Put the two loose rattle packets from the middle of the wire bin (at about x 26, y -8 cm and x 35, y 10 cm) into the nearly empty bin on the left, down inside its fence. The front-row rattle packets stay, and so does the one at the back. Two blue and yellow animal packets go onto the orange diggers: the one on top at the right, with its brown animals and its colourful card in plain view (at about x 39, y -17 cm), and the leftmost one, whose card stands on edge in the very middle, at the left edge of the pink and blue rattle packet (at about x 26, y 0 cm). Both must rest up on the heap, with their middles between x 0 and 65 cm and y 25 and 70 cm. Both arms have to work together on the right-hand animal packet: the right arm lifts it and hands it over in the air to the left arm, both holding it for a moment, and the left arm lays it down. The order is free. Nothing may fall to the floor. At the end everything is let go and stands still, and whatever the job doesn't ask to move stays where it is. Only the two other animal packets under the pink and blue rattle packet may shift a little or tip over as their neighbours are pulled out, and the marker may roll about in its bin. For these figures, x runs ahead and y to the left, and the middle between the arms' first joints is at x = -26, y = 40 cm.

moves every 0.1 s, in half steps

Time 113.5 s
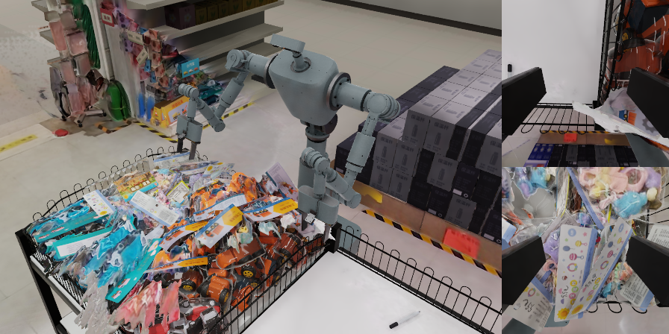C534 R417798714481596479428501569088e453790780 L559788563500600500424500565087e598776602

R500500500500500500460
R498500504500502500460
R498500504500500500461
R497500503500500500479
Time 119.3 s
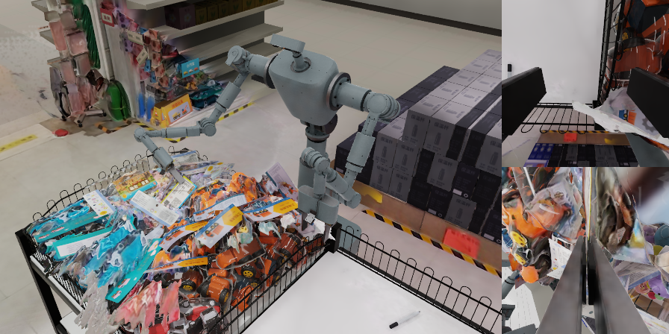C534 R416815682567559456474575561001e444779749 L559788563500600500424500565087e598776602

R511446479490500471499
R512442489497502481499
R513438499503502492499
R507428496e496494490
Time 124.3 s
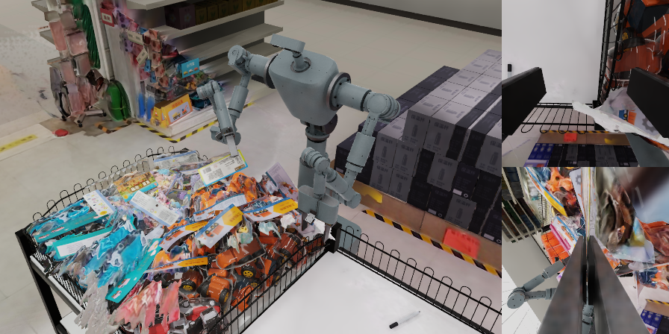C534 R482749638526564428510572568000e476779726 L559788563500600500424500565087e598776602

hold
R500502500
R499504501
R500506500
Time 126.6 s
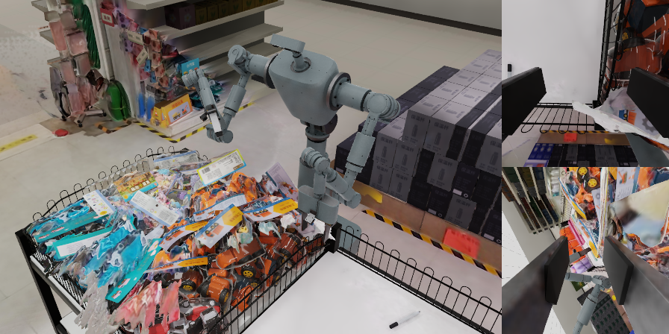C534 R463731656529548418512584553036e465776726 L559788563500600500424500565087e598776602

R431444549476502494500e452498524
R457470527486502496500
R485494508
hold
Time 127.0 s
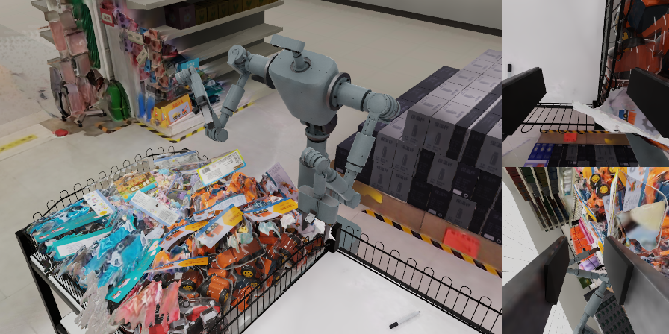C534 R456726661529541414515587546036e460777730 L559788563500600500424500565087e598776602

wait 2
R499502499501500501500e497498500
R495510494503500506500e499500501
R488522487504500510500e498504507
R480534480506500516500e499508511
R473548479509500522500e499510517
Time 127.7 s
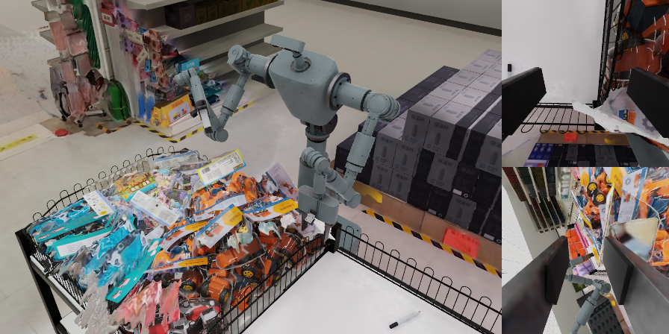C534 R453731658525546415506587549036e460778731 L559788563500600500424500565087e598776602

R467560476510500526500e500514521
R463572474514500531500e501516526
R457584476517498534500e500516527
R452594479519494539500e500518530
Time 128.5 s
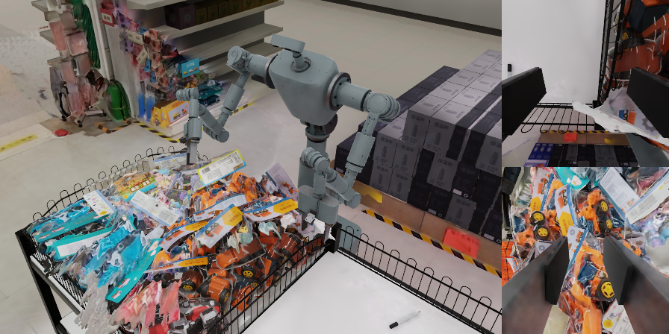C534 R434767650497573431458562567036e460784743 L559788563500600500424500565087e598776602

R438620518534482550500e501518540
R439618528538478552500e502518541
R440614535541474549500e501516540
R441606542543472548500e501514540
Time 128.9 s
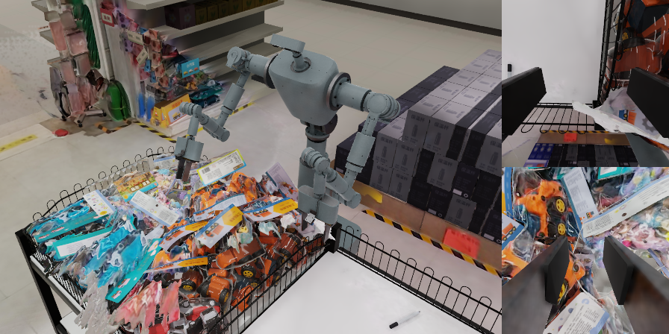C534 R420792655477584450430521568036e460788751 L559788563500600500424500565087e598776602

R442598546544472546500e501514540
R445588549544472544500e501512540
R449578551543470539500e501510537
R456568550542472535500e502510536
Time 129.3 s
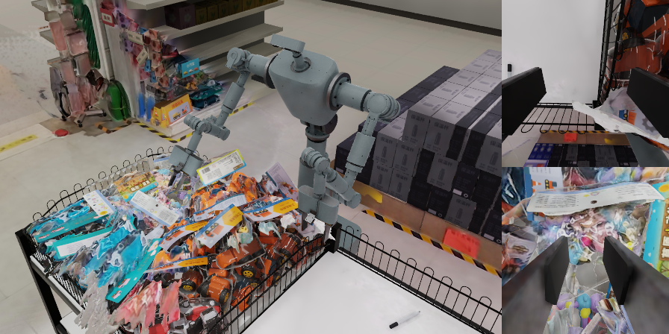C534 R408810664457585470417475550036e461791759 L559788563500600500424500565087e598776602

R461556546539474532500e501508531
R464546540535476527500e500506530
R471538537530480522500e500506524
R477528528524482518500e502504520
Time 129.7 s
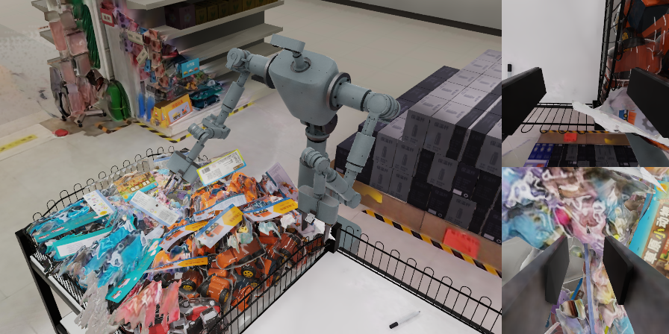C534 R400821674442580484419446522036e461792765 L559788563500600500424500565087e598776602

R483518520519488512500e501502513
R491510514511494506500e500500506
R496504504e498500504
hold
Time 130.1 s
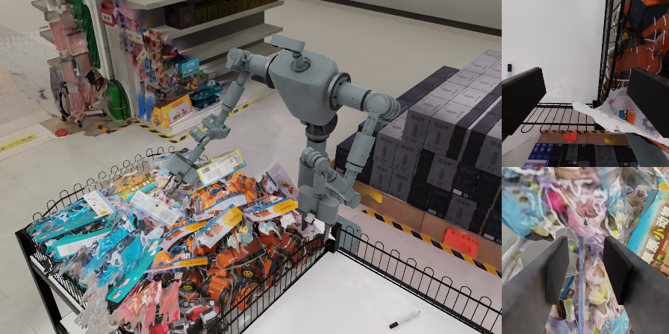C534 R398823676439578487421441515036e461792767 L559788563500600500424500565087e598776602

hold
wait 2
R493508501501500501500
R486518502503498503500
R483522505
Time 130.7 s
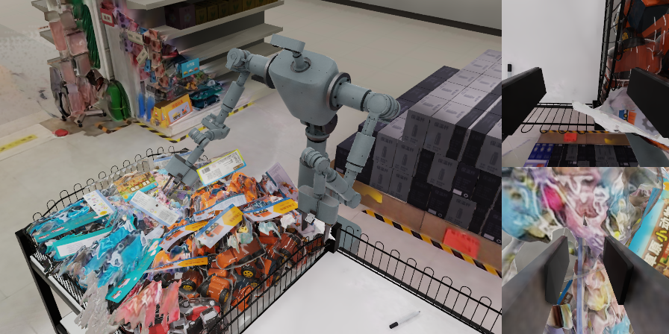C534 R396825676438578487421440514036e460792767 L559788563500600500424500565087e598776602

R487516504
R489518502
R486520502e510504502
R483522505e511504503
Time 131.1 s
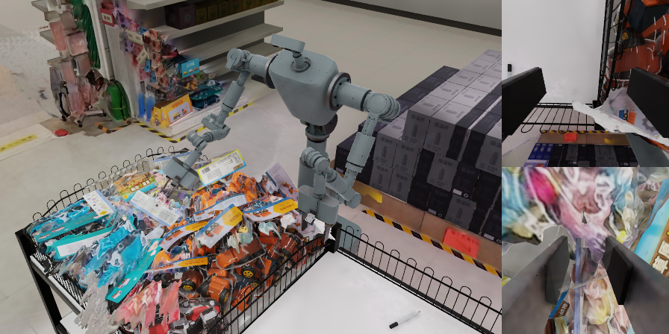C534 R393829676438578487421440513036e461793768 L559788563500600500424500565087e598776602

R490516504
R491514502
R487518501
R491514502501500501464
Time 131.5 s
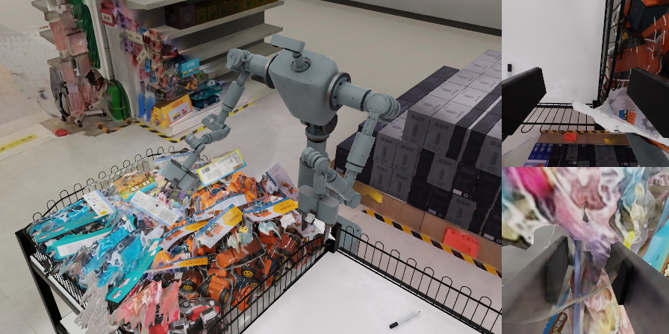C534 R391833677438577487421439513028e461793769 L559788563500600500424500565087e598776602

R496504501501500501464
R499500501500500500481
R500500500500500500494
R500500500500500500495
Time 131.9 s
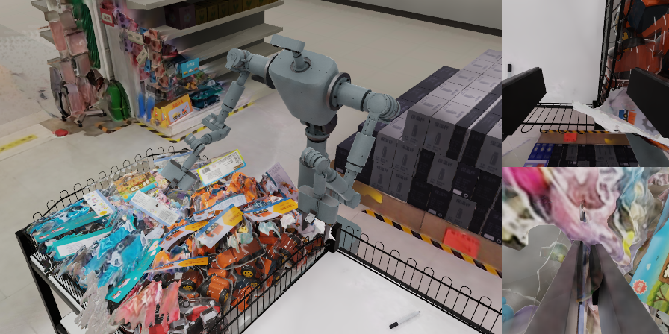C534 R390833677437577487422439513005e461793769 L559788563500600500424500565087e598776602

R500500500499500499495
R506486500513494499495
R514472501527486500495
R513472502531482499495
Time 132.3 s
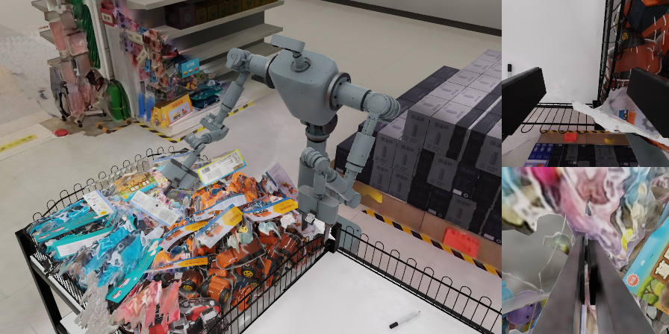C534 R393830678439579494421439500002e459791765 L559788563500600500424500565087e598776602

R508474506533484500500
R505474509533486498500e498490456
R508474509533484495500e503490455
R511472509529486490500
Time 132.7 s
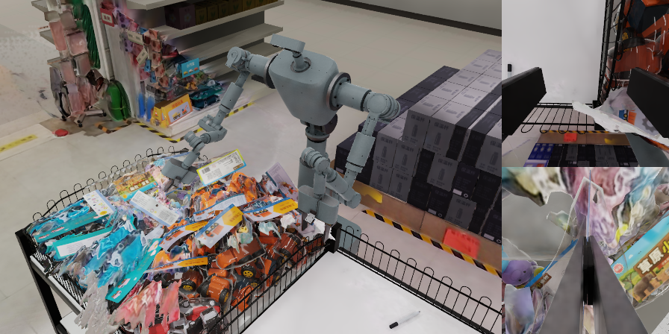C534 R395826681442581507420445476000e457789757 L559788563500600500424500565087e598776602

R512470511528488486500
R522444518525490489500
R531422523520492493500e504488462
R538408501504488496500e519496467
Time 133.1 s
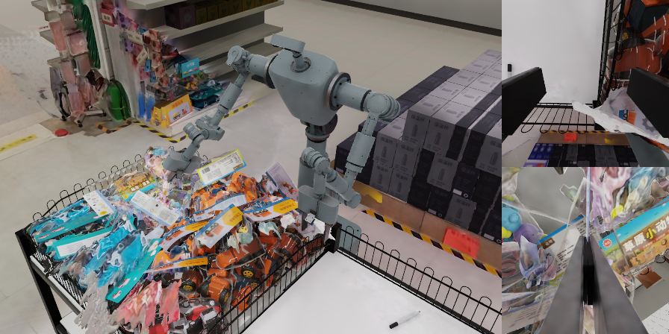C534 R400813685447583517419455462000e454786749 L559788563500600500424500565087e598776602

R548406481490484498500
R534414451480482502500
R518424425474484504500
R515426417473484503500e532492455
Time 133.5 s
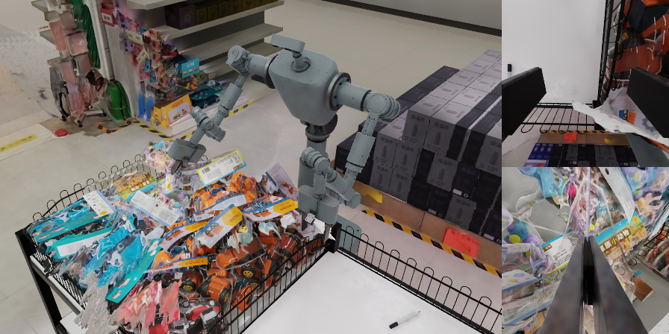C534 R406795674445583498424449460000e457784743 L559788563500600500424500565087e598776602

R515428417473480503500e542494454
R520432418473478503500
R519434419474478501500
R517436423474474501500
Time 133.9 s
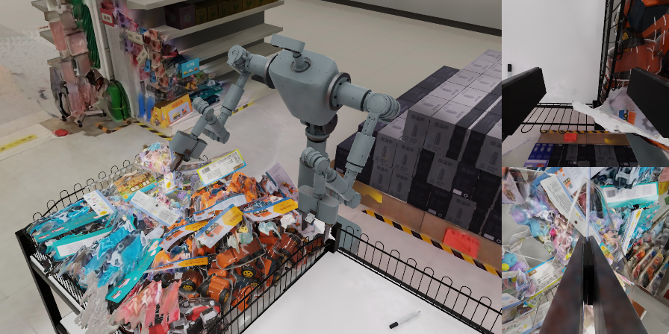C534 R410781656446580473431440460000e462782736 L559788563500600500424500565087e598776602

R515440427474472501500e532496476
R515442430476472500500e540496472
R520442426476474500500
R521438422477476504500
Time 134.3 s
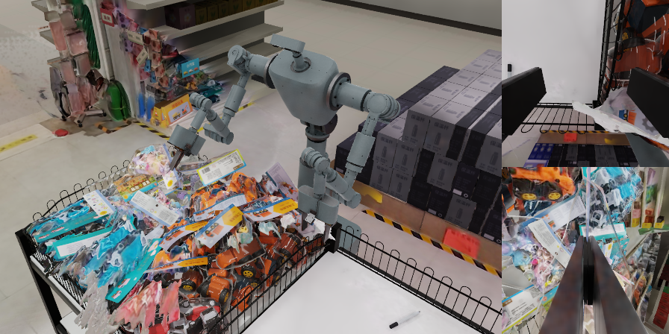C534 R413770643452573451439432459000e466781732 L559788563500600500424500565087e598776602

R524434419478478506500
R529434418480482507500e525482465
R531434418481486509500e530482462
R537434419481488509500
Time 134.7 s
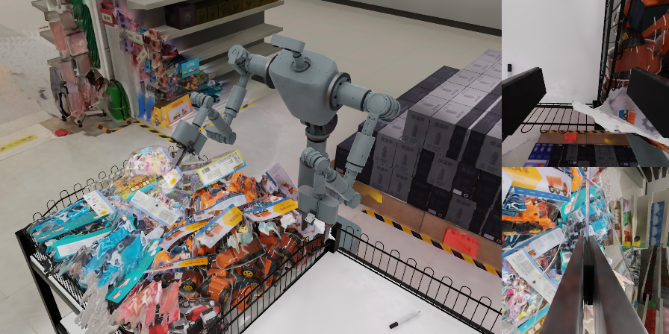C534 R420754623456560433449422464000e471777724 L559788563500600500424500565087e598776602

R536434420482490510500
R540436421484494509500
R541436420484496509500
R528462453491496505500
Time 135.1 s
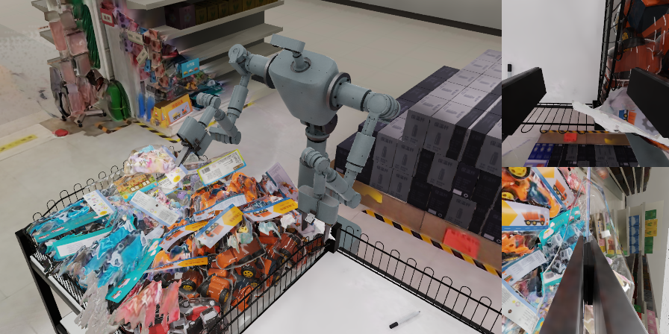C534 R427742607455549425455415471000e477773717 L559788563500600500424500565087e598776602

R513490488
hold
hold
hold
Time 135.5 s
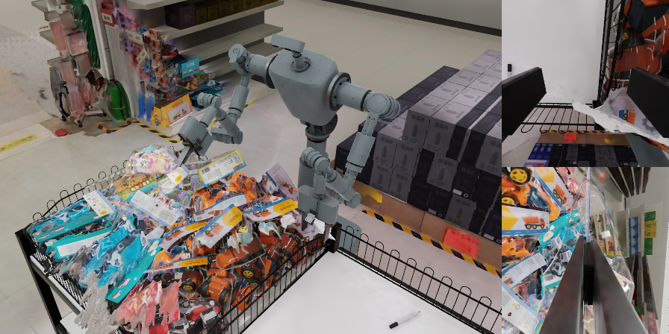C534 R428741607456549425455415471000e479772716 L559788563500600500424500565087e598776602

L489494497497500503500e500496494
L455474486492500512500e503484476
L420448480486500523500e504470456
L397426487484500530500e506458441
